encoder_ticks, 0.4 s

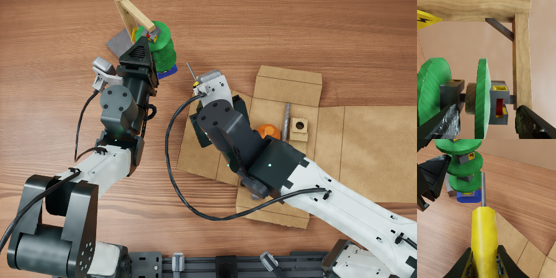R joints 51 83 63 -15 23 13, 321 34 236, 79 35 -51, 41 -91 0, 20. L joints -11 93 36 56 -1 -92, 454 167 224, 99 -16 -1, 1 0 100, 39. Camera 20 2 890, 32 4 -95, -1 -100 -5
2631,2988,2767,1876,2309,2197,20,1921,3108,2462,2689,2040,1004,39

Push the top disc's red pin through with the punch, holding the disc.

2631,2988,2767,1876,2309,2197,0,1913,3108,2459,2692,2037,1004,38
